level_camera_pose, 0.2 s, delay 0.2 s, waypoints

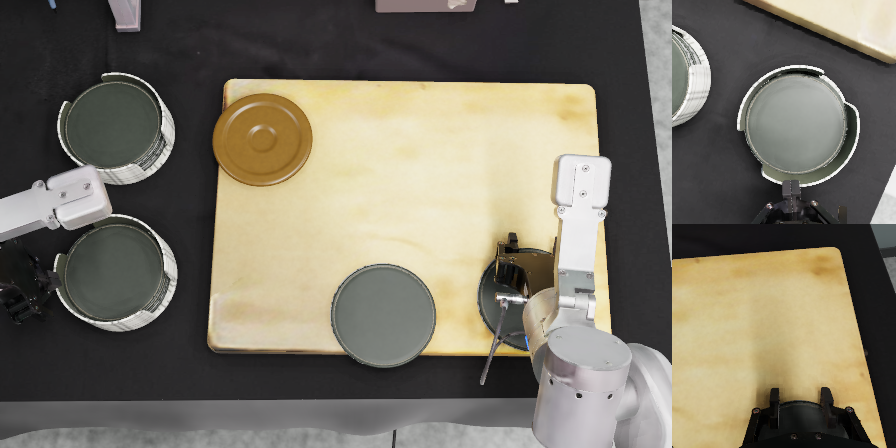R 186 836 228, 7 76 65, 99 -1 -10, 39. L -302 829 194, 24 97 10, 40 0 -91, 0. Camera 873, -2 96 29, 100 2 0
R547709307507576565599499490039 L425707298524597510540500409000

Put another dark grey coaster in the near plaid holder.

R545705302508571570600495494020 L425707298524597510539500408000
